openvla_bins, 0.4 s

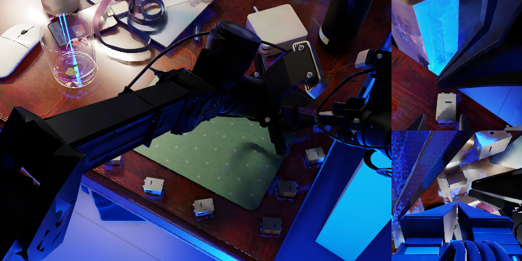R 209 -33 798, -33 -33 88, -93 -6 -37, 0. L 171 -28 809, 87 15 47, 13 85 -52, 25. Camera 704, 3 -52 -85

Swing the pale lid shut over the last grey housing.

129 132 122 128 127 127 37 126 126 125 128 128 128 73
